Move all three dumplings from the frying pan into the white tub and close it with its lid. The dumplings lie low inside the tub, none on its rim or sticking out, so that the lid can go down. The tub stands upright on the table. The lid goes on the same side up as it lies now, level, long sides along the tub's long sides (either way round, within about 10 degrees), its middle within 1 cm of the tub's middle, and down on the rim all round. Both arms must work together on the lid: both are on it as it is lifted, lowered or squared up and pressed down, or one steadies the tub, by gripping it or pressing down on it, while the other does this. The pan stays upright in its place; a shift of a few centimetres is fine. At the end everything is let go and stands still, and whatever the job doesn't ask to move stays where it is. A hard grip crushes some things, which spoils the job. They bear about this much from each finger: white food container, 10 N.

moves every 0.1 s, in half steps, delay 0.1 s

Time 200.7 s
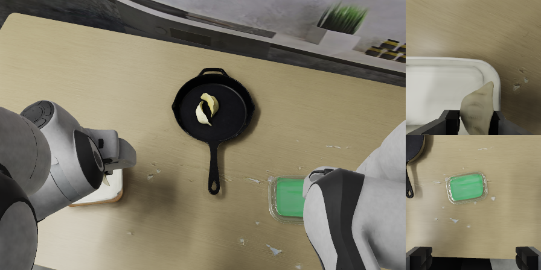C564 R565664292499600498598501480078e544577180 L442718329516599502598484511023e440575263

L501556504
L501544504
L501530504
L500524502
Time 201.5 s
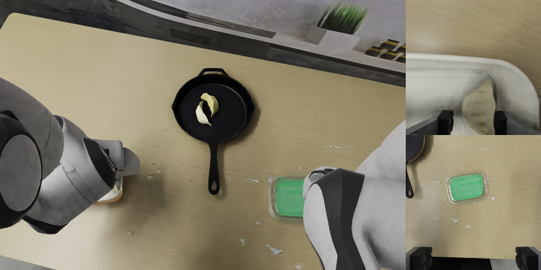C564 R565664292499600498598501480078e544577180 L442731330517599502598483511033e436583278

hold
hold
hold
L500488500
L500476500
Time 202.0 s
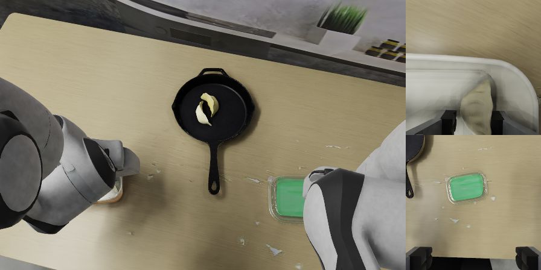C564 R565664292499600498598501480078e544577180 L442731330517599502598483511030e436582277

L502440500
L502414500
L526406517500498502500
L549416534499496504500
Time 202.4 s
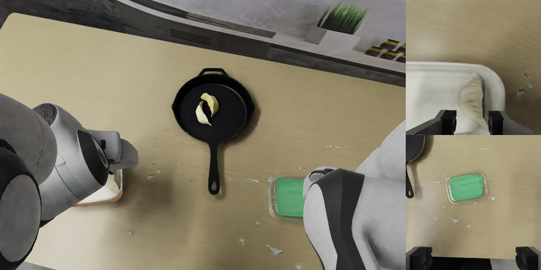C564 R565664292499600498598501480078e544577180 L443718331517599503598483511030e440577267

L581462560497494507500
L592494574495492507500
L600518582498492509500
L601518584498492509500
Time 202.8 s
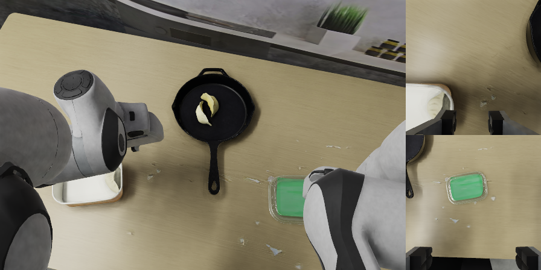C564 R565664292499600498598501480078e544577180 L459711342512599502598488516030e444576264

L598510582498492509500
L594508581498492509500
L596510583498492509500
L598512580498490509500
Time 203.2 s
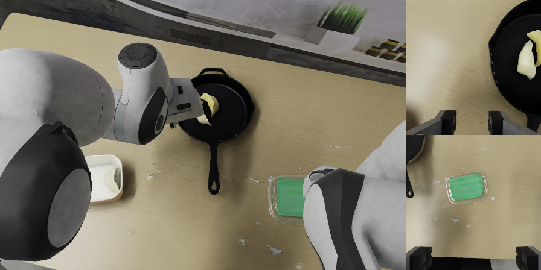C564 R565664292499600498598501480078e544577180 L480713359507600501597493521030e449583278

L586510571498492509500
L574508563498494509500
L546506541499496504500
L529504528498498502500
